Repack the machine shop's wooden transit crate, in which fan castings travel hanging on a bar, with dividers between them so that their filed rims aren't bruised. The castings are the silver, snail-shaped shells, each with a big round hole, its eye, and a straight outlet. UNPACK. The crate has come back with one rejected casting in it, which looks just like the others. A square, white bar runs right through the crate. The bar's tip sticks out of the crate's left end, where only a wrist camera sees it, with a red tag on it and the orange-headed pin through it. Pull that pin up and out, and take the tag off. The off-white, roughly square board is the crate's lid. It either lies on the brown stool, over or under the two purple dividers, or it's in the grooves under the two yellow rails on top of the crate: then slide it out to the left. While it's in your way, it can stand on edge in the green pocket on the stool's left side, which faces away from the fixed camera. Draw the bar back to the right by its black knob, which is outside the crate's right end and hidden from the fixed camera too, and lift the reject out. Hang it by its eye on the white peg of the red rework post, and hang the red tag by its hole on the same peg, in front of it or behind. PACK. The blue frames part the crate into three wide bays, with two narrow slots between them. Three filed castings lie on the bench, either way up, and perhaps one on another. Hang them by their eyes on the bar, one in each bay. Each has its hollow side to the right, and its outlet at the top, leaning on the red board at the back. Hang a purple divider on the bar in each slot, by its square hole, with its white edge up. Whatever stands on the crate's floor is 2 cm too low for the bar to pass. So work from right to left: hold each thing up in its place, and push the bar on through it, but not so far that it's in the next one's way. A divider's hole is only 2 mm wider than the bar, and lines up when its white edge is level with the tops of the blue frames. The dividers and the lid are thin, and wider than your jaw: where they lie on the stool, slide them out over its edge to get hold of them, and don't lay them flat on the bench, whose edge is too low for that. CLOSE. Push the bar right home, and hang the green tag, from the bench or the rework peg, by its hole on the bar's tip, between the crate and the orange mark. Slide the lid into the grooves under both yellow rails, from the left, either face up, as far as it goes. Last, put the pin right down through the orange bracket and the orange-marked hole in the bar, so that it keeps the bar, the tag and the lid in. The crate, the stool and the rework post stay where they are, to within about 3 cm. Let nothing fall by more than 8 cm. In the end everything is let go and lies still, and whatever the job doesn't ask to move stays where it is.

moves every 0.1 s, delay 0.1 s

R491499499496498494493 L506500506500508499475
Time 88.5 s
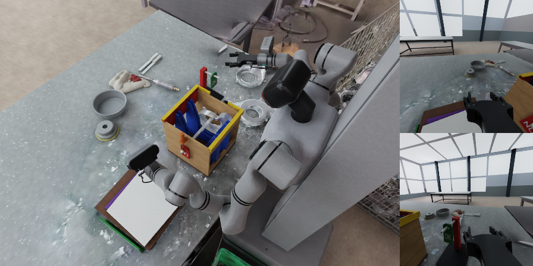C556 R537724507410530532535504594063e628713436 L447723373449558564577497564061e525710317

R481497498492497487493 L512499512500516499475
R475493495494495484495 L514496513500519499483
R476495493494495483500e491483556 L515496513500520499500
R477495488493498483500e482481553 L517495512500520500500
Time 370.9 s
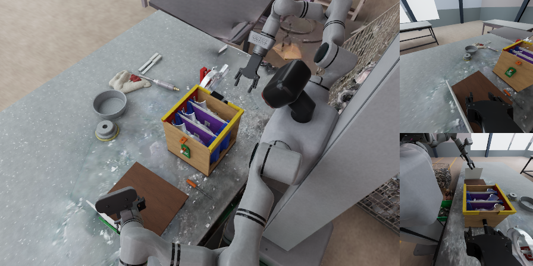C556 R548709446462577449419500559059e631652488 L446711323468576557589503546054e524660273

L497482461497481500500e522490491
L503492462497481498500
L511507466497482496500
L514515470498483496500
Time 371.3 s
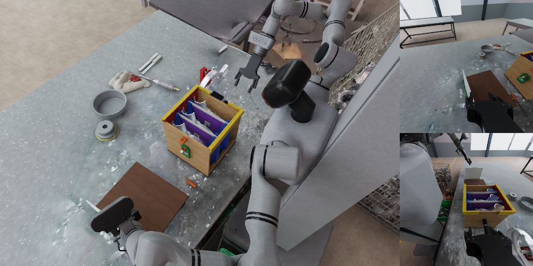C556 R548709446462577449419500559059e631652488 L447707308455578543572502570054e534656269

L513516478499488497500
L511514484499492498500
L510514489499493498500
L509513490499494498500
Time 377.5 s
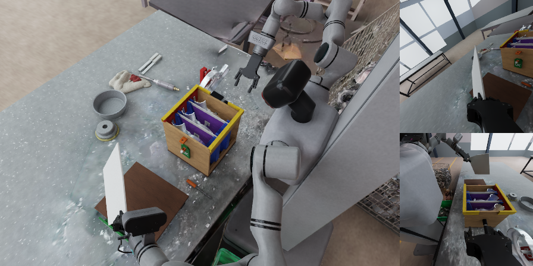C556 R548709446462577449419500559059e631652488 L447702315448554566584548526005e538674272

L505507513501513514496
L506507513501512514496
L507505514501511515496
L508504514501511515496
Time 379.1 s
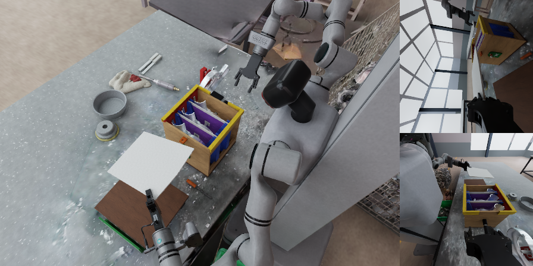C556 R548709446462577449419500559059e631652488 L464709336465509593508599493005e537698288

L511503512502505511496
L507504509502503505496
L505505507
L505506506502501500496
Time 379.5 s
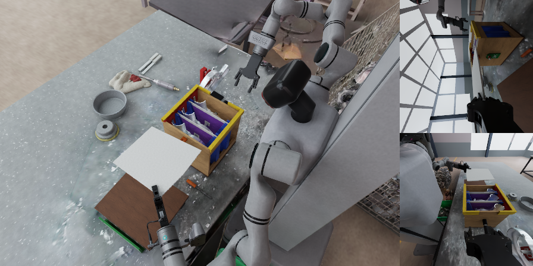C556 R548709446462577449419500559059e631652488 L467711339468504595498600495005e537700290

L505505505
L505505505502501499496
L504504505
L504505505502501500496
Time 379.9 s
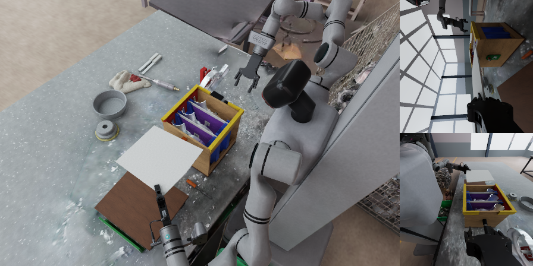C556 R548709446462577449419500559059e631652488 L468713341468502595499600498005e537701292

L503503504
L502501503
L501499502
L501499502
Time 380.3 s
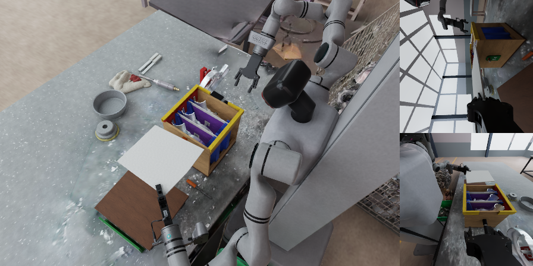C556 R548709446462577449419500559059e631652488 L469714341468501595498600499005e538702293

L501499502
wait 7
L504504503501500498496
L507509506503500496496
L509508508502499497496
L509503509
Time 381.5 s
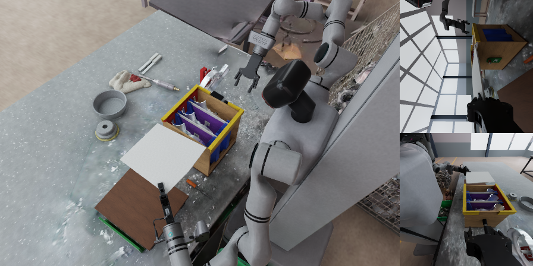C556 R548709446462577449419500559059e631652488 L471715344469499595502600501005e539703294

L508501504
L507503499
L505504497
L504504498
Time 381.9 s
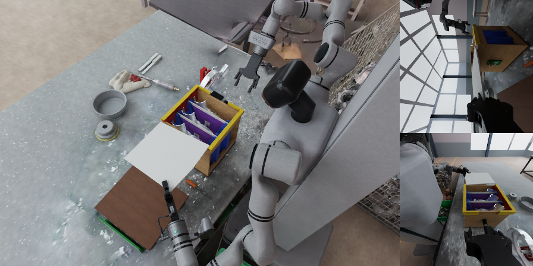C556 R548709446462577449419500559059e631652488 L474716345468499595502600501005e543705295

L503503500500500501496
L503502501499501502496
L504501503
L505501506
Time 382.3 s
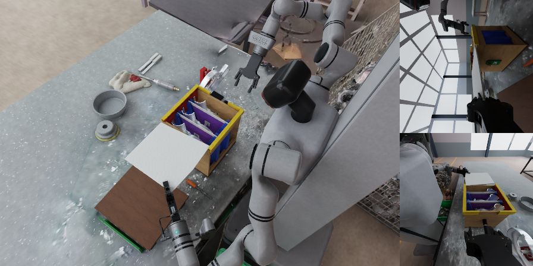C556 R548709446462577449419500559059e631652488 L475716346469499595500600501005e544705296

L505501507
L505502507
L504502505
L503502504
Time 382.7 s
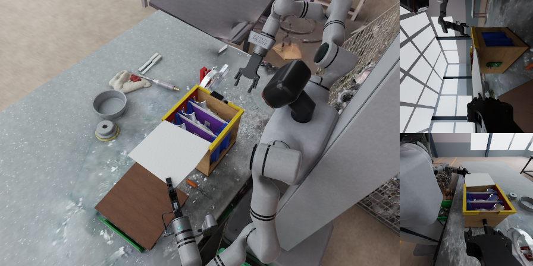C556 R548709446462577449419500559059e631652488 L477716349469499595499600500005e546707297

L503501504
L504501505
L504501505
L502502503
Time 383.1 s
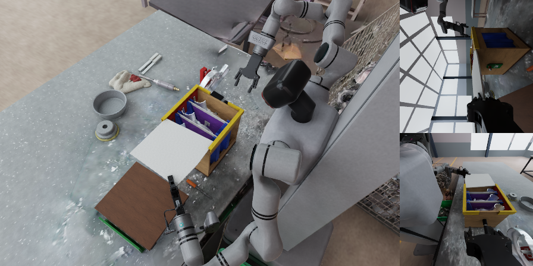C556 R548709446462577449419500559059e631652488 L478716351469499595500600500005e548707299

hold
hold
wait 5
L505500506
L511500513
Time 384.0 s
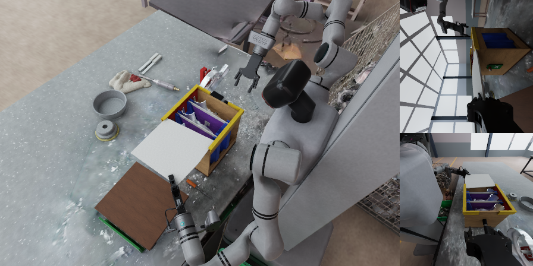C556 R548709446462577449419500559059e631652488 L479717352469500595500600500005e550708300

L515500519
L516500520500500499496
L518500523
L519500525
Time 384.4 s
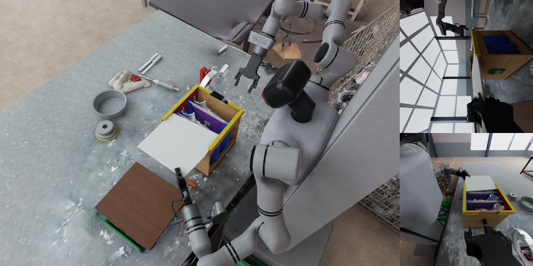C556 R548709446462577449419500559059e631652488 L486717360469500595500600500005e558710306

L519500526e527500513
L519500526e528497511
L518500522
L515500519
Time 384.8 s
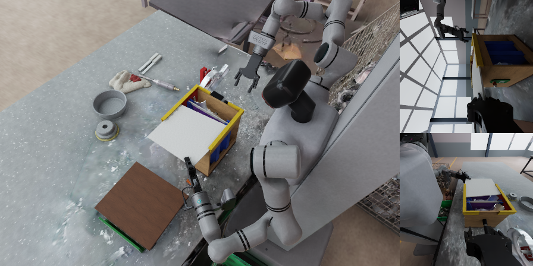C556 R548709446462577449419500559059e631652488 L494717372469500595500600500005e568710311

L512500516
L507499510e512494495
L505499508e511492490
L505500505
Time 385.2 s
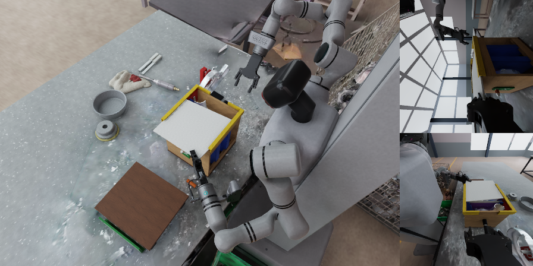C556 R548709446462577449419500559059e631652488 L497717376469500595500600500005e572709314

L506499507
L505499507
L504500506e508493490
L504500505e508491485
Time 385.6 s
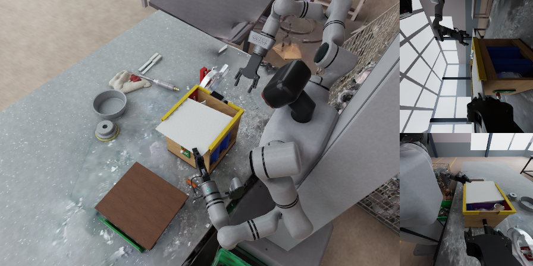C556 R548709446462577449419500559059e631652488 L499717379469500595500600500005e575707313

L504500503
L504499504
L503499503
L501499502e502494489
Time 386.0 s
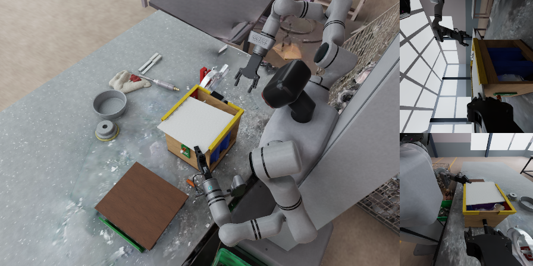C556 R548709446462577449419500559059e631652488 L500717380469500595500600500005e577706310

L501499501e501494488
hold
hold
hold
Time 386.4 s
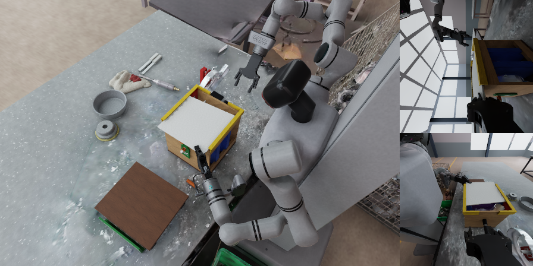C556 R548709446462577449419500559059e631652488 L501717380469500595500600500008e577704308

hold
L500500500500500500539
L500500500500500500539
L500500500499500500532
L500501500499500500512
L500502500
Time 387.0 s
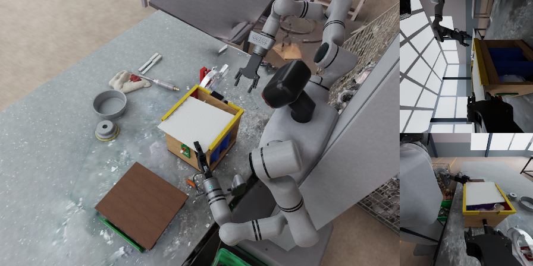C556 R548709446462577449419500559059e631652488 L500716380469500595500600500043e577704308

L500502500
L500502500
L500502500
L497503485
L493503470
L493501474500501499500
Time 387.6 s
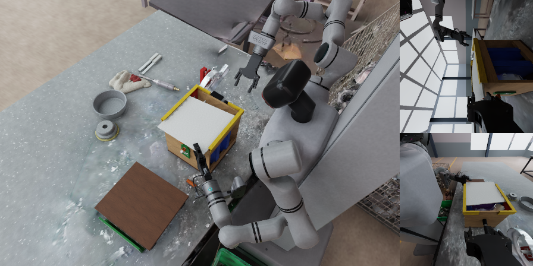C556 R548709446462577449419500559059e631652488 L499717374468500595501600500043e575703304

L489505485498505492500e477492468
L483510489497508486500e463490461
L480513491494509484500
L481512497494510484500
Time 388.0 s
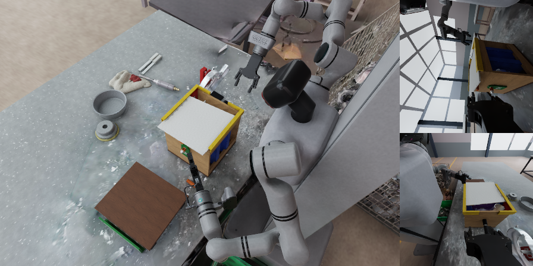C556 R548709446462577449419500559059e631652488 L493720369477509597519598496043e563701293

L483511501494509485500
L485511503494509485500
L487510505493509485500
L488508506492509484500
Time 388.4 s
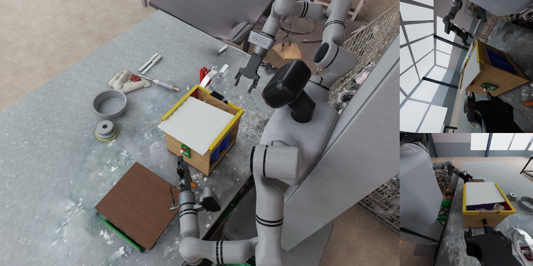C556 R548709446462577449419500559059e631652488 L487725370492520598541590485043e545697286

L490507507492508484500
L490506508491508485500e457491504
L491504509490508485500
L491502509490507486500
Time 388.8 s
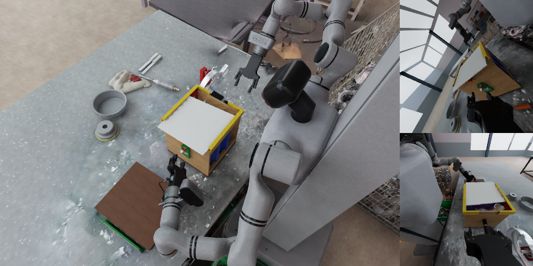C556 R548709446462577449419500559059e631652488 L483727373509532594559574469043e528692286

L492500507490506486500
L493498506489505485500
L493495506489505486500
L493493505488505486500
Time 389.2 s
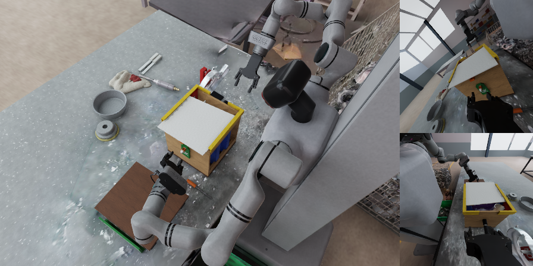C556 R548709446462577449419500559059e631652488 L480727376525543587573550454043e511684292

L495491504487504486500
L496489505487503487500
L497488504487503487500
L498486505487503487500
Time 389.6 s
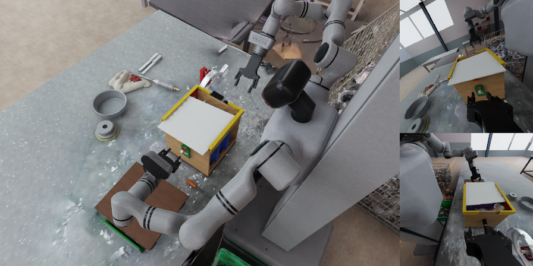C556 R548709446462577449419500559059e631652488 L479724377537551578579527445043e500677299

L500483506487502487500
L502483507486501488500
L506487511490501492500
L509491515494501495500
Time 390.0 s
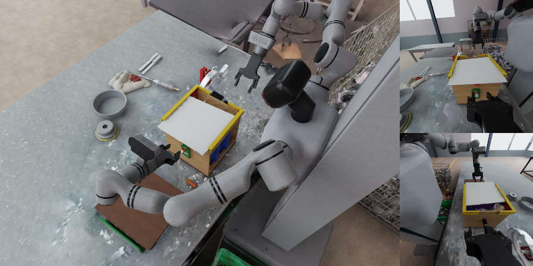C556 R548709446462577449419500559059e631652488 L480718380547557568581503442043e492670307

L510497515498501498500
L510499516
L511500515
L511500514
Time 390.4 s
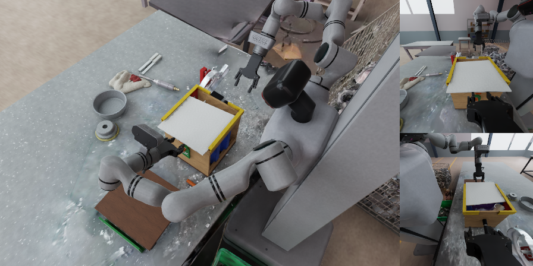C556 R548709446462577449419500559059e631652488 L485717386548557566581500441043e492670308

L509500513e503510501
L507501510e502509503
L506502507
L504502506
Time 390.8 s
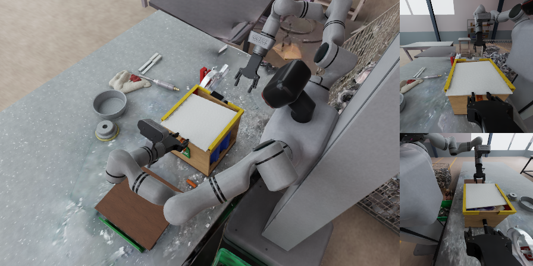C556 R548709446462577449419500559059e631652488 L488717390548557566581501441043e493673308

L504501506
L504501505
L504501504
L503502504
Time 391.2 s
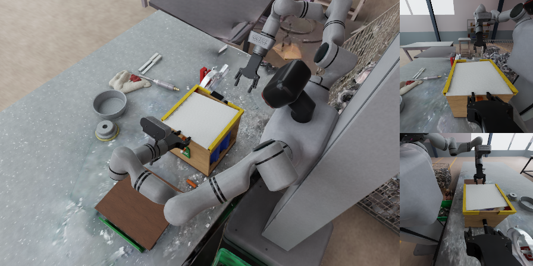C556 R548709446462577449419500559059e631652488 L489716392548557567581501441043e493674308

L503502504
L502502502
L502502502
L502502501
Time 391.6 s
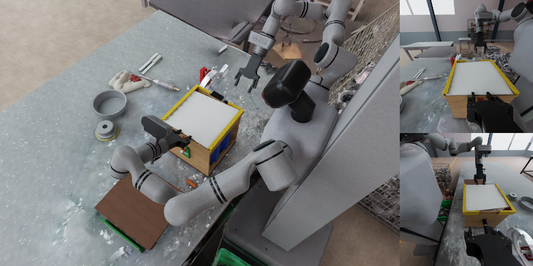C556 R548709446462577449419500559059e631652488 L490716393548557567581501441043e493673308

L502502501
L502502501
L502502501
L502502501
L502502501
L502502501
L502502501
L502502501
L502502501
L502502501
L497493489498502501492
L492484477497504503492
L494484473495508508494
L500490474494512511500
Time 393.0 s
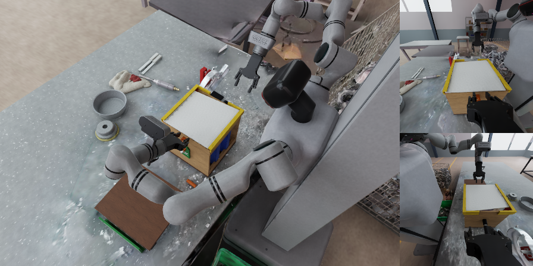C556 R548709446462577449419500559059e631652488 L488712386549562562577502436036e492669308

L503499475493514513500
L503505476493514513500
L503512478493514512500
L502517480494514512500
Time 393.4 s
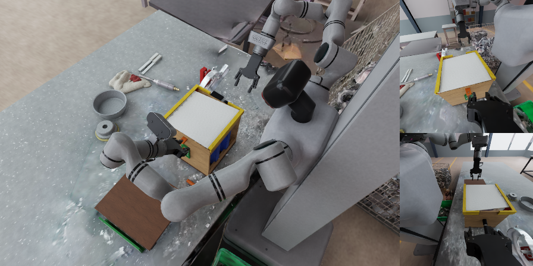C556 R548709446462577449419500559059e631652488 L490714376548575545562508422035e490663307

L500520482494515512500
L499522484495515512500
L499520487496515512500
L498518488496515511500
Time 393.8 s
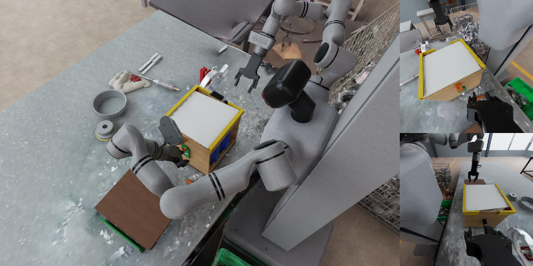C556 R548709446462577449419500559059e631652488 L490722370542586530541511410035e490662308

L497512490496515511500
L496507493497515511500
L495500494498516511500
L494495494498516511500
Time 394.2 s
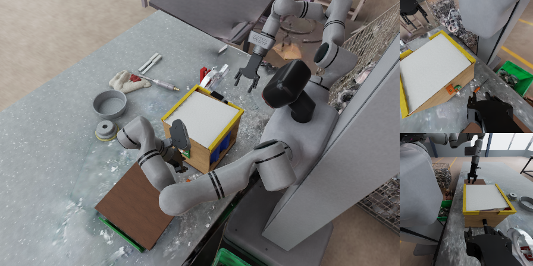C556 R548709446462577449419500559059e631652488 L489726366534592518519512402035e489660309

L495489495498516511500
L495486496498516511500
L495486498498517511500
L496487499498518510500
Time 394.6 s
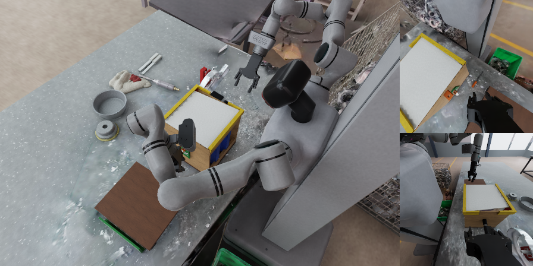C556 R548709446462577449419500559059e631652488 L488721365521597508490510401035e488656311

L499496500499518509500
L500503501499517509500
L503519502499517508500
L505530504499518507500
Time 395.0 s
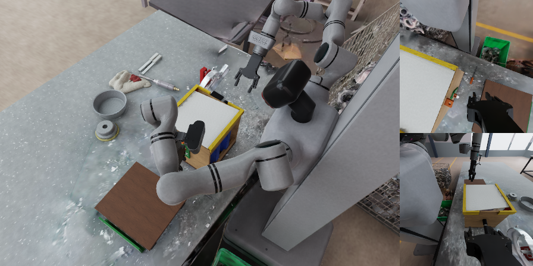C556 R548709446462577449419500559059e631652488 L488723365512599502467506406035e487655313

L505523502500511504500
L504523503500507502500
L504530503500508503500
L507536504500510503500
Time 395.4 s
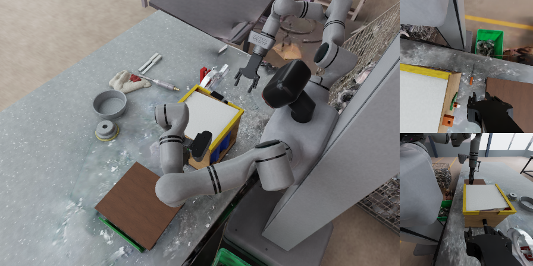C556 R548709446462577449419500559059e631652488 L490734366507600500454503412035e488661314

L505524503500506502500
L505524503500505501500
L505531503500506502500
L507534502500507502500
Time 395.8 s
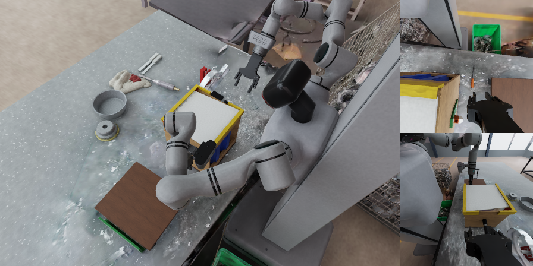C556 R548709446462577449419500559059e631652488 L492746366504600499445501416035e489667315

L505523503501505501500
L503519503501504501500
L502519502500504501500
L503518502500504501500e506516501
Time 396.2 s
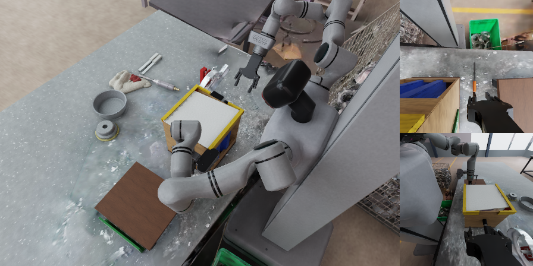C556 R548709446462577449419500559059e631652488 L494755367502600499439501420035e490673315

L502515502e505514500
L503512501500502500500
L501509501
L500508501500501501500
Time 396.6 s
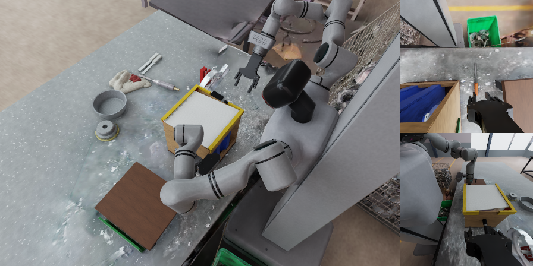C556 R548709446462577449419500559059e631652488 L495760367502600499437501422035e492677315

L501508501
L501507501501501501500
L501507501
L501506500500501500500
